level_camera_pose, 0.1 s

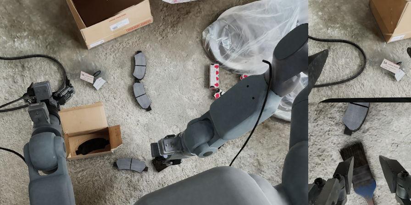R 23 1375 130, -35 94 -6, -17 0 99, 38. L -313 1220 342, -15 59 80, 98 -2 19, 101. Camera 1445, 0 98 22, 100 0 0
R506844282465594494483500599038 L422805335485559580598498519101

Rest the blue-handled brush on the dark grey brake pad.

R514843284467594491474500597037
